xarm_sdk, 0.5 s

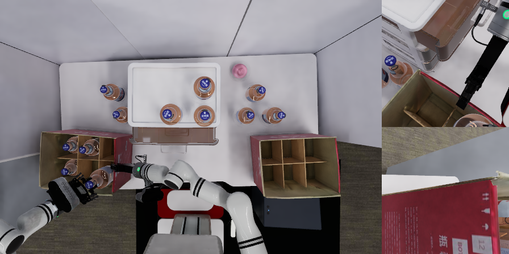R 309 262 255, 1 76 -64, 5 64 76, 22. L 268 317 388, 20 -30 -93, -82 -57 1, 28. Camera 483 -62 1400, -2 3 -100, -2 -100 -3
right.set_servo_cartesian([309.5, 261.9, 254.9, 130.2, -1.9, 177.6])
right.set_gripper_position(305)
left.set_servo_cartesian([267.8, 317.2, 387.6, 179.5, -21.1, -55.1])
left.set_gripper_position(380)

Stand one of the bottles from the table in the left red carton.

right.set_servo_cartesian([309.5, 261.9, 254.7, 130.2, -1.9, 177.6])
right.set_gripper_position(0)
left.set_servo_cartesian([267.0, 316.3, 358.2, 179.3, -21.4, -55.0])
left.set_gripper_position(0)
